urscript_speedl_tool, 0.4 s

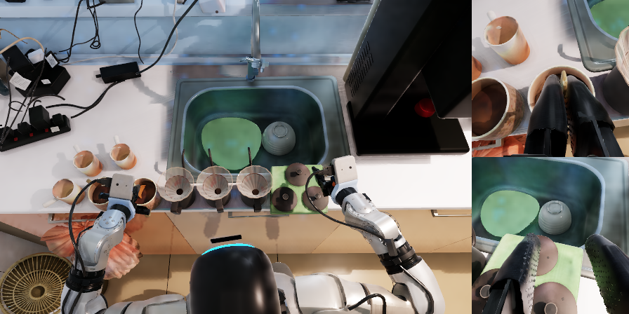R 207 703 308, -23 48 85, 97 1 25, 39. L -287 730 270, 0 61 79, 98 16 -12, 2. Camera 862, -3 90 44, 100 3 0

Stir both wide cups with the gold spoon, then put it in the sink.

speedl(in_tool([0.000, 0.000, 0.000, 0.00, 0.00, 0.00]), a=5) # right
rq_move(127) # right
speedl(in_tool([-0.029, -0.009, -0.030, 0.00, -0.01, -0.01]), a=5) # left
rq_move(255) # left
